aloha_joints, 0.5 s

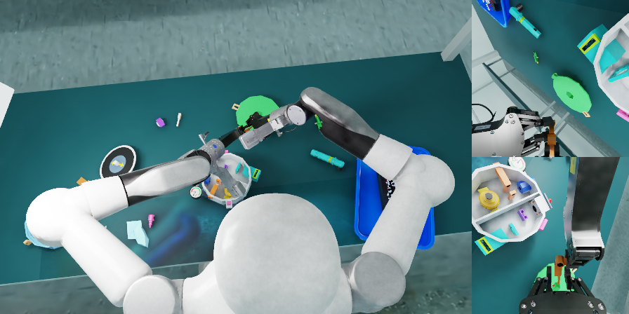R joints 86 39 -88 -87 16 7 55, 499 -24 215, 20 55 -81, 77 42 47, 21. L joints -95 45 111 -113 31 16 -27, 496 8 232, 64 -54 -54, 3 72 -69, 7. Camera 8 51 1260, 36 -2 -93, -9 -100 -1
[-1.653, 0.782, 1.936, -1.965, 0.544, 0.284, -0.466, 0.10, 1.497, 0.673, -1.528, -1.512, 0.281, 0.127, 0.962, 0.31]

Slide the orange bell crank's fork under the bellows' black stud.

[-1.653, 0.782, 1.936, -1.965, 0.544, 0.284, -0.466, 0.00, 1.555, 0.758, -1.495, -1.573, 0.317, 0.129, 1.036, 0.32]
